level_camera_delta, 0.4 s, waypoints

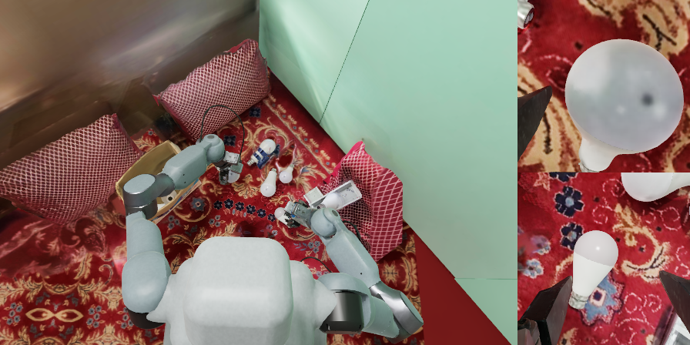R 149 1414 260, -31 91 29, 45 -13 88, 70. L -102 1484 445, 20 98 -5, -27 1 -96, 101. Camera 1524, 1 96 29, 100 -1 0

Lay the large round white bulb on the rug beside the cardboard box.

R500490560499458474509 L498504499500500501466
